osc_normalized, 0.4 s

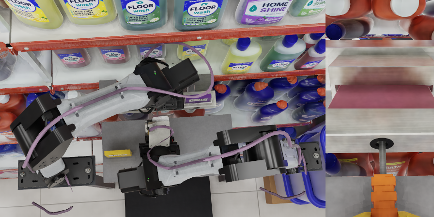R 90 25 35, 74 0 -68, 1 -100 2, 16. L 167 28 93, 13 1 -99, 0 -100 -1, 85. Camera -84 22 1116, 22 -1 -98, -6 -100 0

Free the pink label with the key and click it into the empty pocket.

[-0.004, -0.002, 0.001, 0.000, 0.000, 0.000, 1.00, 0.000, 0.000, 0.000, 0.000, 0.000, 0.000, -0.16]
